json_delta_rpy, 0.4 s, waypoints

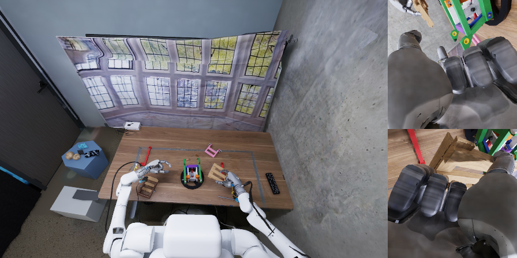R 409 -180 190, 23 64 -74, -90 42 8, 66, tips -62 -132 234, -58 -210 234, -23 -147 130, -4 -151 127, 16 -156 123. L 448 178 222, -30 -91 -27, 92 -21 -32, 37, tips -70 143 224, -69 189 224, -30 149 127, -9 149 125, 11 154 120. Camera -87 5 1293, 65 0 -76, 2 -100 1

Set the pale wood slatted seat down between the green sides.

{"right": {"position": {"x": 12.7, "y": 47.7, "z": 12.9}, "rotation": {"roll": -2.0, "pitch": -0.7, "yaw": 8.6}, "grip": 0.24, "thumb": {"thumb_x": -0.1, "thumb_y": 0.2, "thumb_z": 0.0}, "ring": {"ring_x": 0.0, "ring_y": 0.1, "ring_z": 0.1}}, "left": {"position": {"x": 0.1, "y": 0.1, "z": 0.2}, "grip": 0.41, "thumb": {"thumb_x": 0.0, "thumb_y": 0.2, "thumb_z": 0.0}, "index": {"index_x": 0.2, "index_y": -0.4, "index_z": -0.1}}}
